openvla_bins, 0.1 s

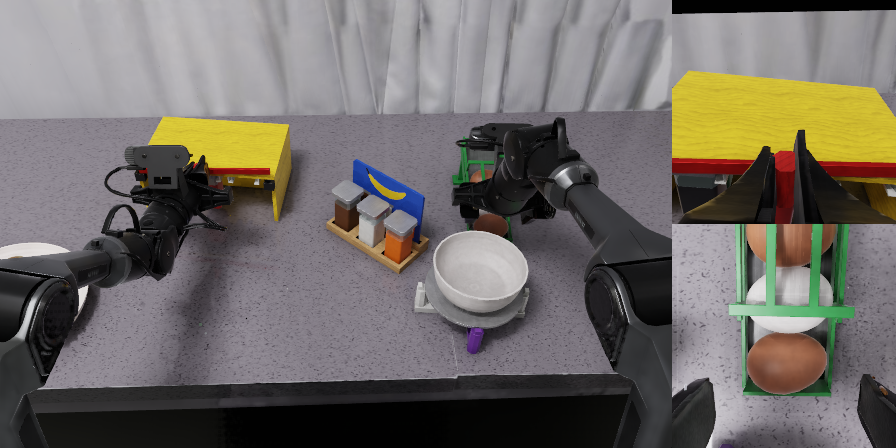R 243 -16 954, 1 35 94, 100 2 -2, 78. L -210 -80 965, 12 -54 84, 99 2 -13, 15. Camera 726, 0 -72 -69

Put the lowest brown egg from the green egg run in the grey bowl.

128 128 128 128 128 128 198 128 129 129 128 128 128 0
